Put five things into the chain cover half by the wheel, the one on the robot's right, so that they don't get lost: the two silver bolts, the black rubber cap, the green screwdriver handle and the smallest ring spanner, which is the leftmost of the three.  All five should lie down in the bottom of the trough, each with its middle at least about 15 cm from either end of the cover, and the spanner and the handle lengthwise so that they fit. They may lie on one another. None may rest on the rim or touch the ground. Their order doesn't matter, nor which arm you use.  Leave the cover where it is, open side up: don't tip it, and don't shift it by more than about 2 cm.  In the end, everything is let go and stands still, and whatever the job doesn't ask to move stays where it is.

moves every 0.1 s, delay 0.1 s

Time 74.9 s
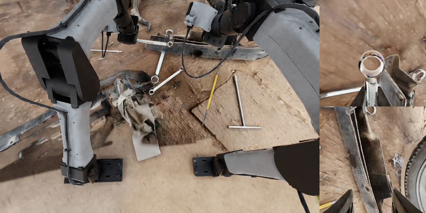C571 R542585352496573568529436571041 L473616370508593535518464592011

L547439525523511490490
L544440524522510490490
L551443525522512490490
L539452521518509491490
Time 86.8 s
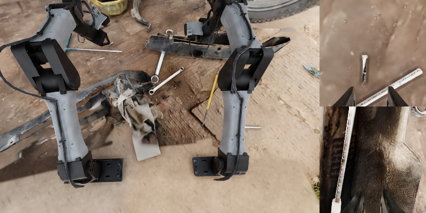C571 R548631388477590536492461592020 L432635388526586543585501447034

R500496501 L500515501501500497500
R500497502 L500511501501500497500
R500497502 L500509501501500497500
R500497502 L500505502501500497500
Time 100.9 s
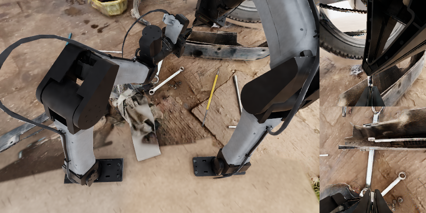C571 R533587363465584541590542491005 L530592360576497565565503424004

hold
R500502501 L500503500
R500503501 L500504500
R500504501 L500505500
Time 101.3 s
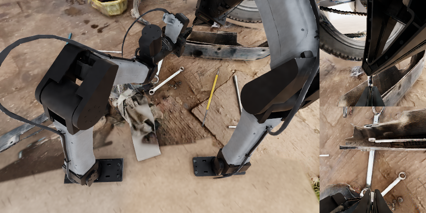C571 R533586362465584542590542492005 L530591360576496565565503424004

R499504501 L500505500
R499504501 L500505500
R499504501 L500505500
R499504501 L500505500
R499503501 L500505500
R498504501 L500505500
R498503501 L500504500
R499502500 L500504500
R500502500 L500503500
L500503500
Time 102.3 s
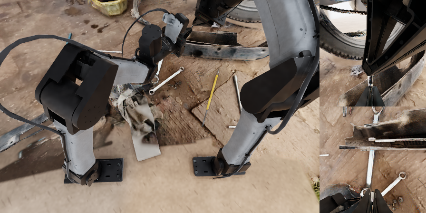C571 R533587363465584541590542491005 L530592360576497565565503424004

L500502500
L500502500499500500522
L500502500499500500522
L500501500500500500515
hold
R501502500 L500497500
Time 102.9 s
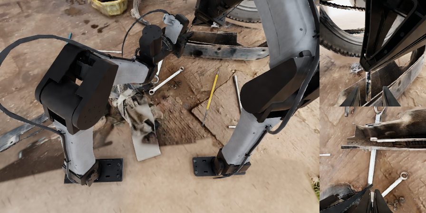C571 R532587363463583541590543492005 L530593360576499565565502424024

R501502500 L500497500
R501502500 L500497500
R502502500 L500497500
R502502500 L491506492
R501502500 L481515485
R501502500 L482513486
R501502500 L474500494502501501500
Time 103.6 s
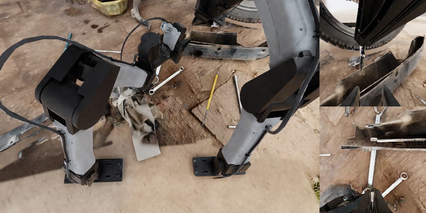C571 R532587363463583541590544492005 L527600356577503564564501423024

R502502500 L466488501504502502500
R501502500 L458489501502503505500
R502505503498505501496 L455489502502504508500
R503508506497510503496 L458491501500506510500
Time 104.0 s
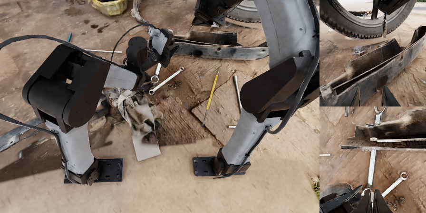C571 R532587363463583541590543492005 L516604356576507564564501423024

R504510509496514505496 L460497499498507512500
R503509508496512504496 L474500496497507509500
R504508509496513505496 L474505495496507510500
R505508511496515506496 L471507496495507511500
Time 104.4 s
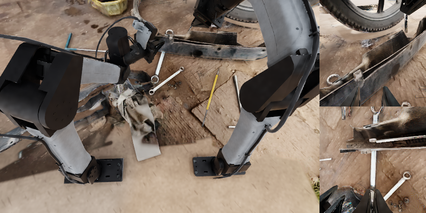C571 R532589364463584541587546483005 L502604359577514562562505422024

R505508512495517507496 L464506498495507512500
R505506510496514505496 L470498500498505509500
R507508510496515505496 L471493501499506509500
R508507512496516506496 L471491501499508510500
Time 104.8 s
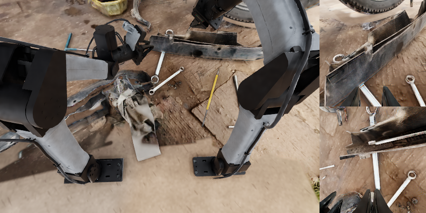C571 R532592366464584541582549472005 L491610359577526558559505420024

R508506513496518506496 L465491502498508511500
R508506511497514505496 L471489501499506508500
R507506511497515505496 L470493499498507509500
R508505512497516506496 L471496497497508510500
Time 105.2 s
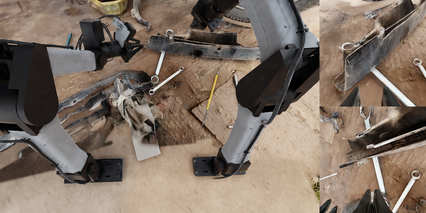C571 R533595368465584542576552460005 L480611361576535555556508418024

R508506513496518506496 L465496499496509511500
R508507511496515505496 L472498498496507508500
R508507512496515505496 L470506495493507508500
R508502513497516506496 L470516492490508509500
